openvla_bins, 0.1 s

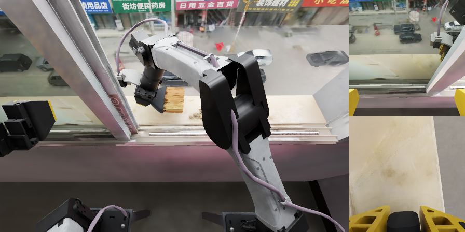R -115 -66 605, -38 45 81, 14 -84 53, 27. L -266 -15 275, 1 -45 89, 100 0 -1, 94. Camera 548, -1 -48 -88

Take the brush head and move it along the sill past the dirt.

128 129 130 127 127 128 0 128 128 128 128 128 128 255
